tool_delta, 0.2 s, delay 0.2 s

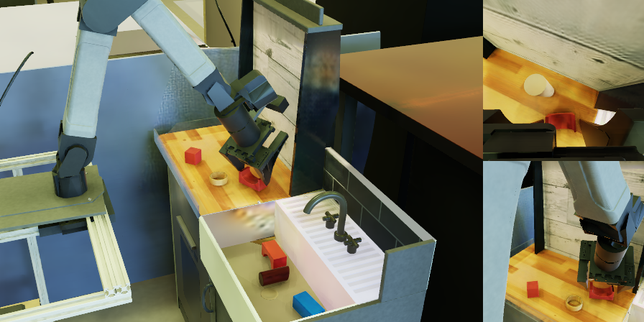R 24 641 1114, 41 82 40, 71 -1 -71, 74. Camera 761, 0 48 88, 100 0 0

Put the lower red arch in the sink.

R493498507503498500499
